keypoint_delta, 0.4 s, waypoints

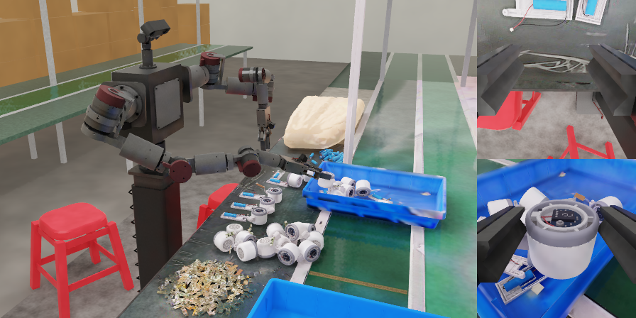R 337 699 1746, 88 35 31, 33 0 -95, 56. L 126 724 2118, 7 100 -2, -33 1 -94, 51. Camera 863, 0 34 94, 100 0 0

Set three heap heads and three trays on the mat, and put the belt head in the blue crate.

R497528532502508479485508539 L500500500499500496501500505
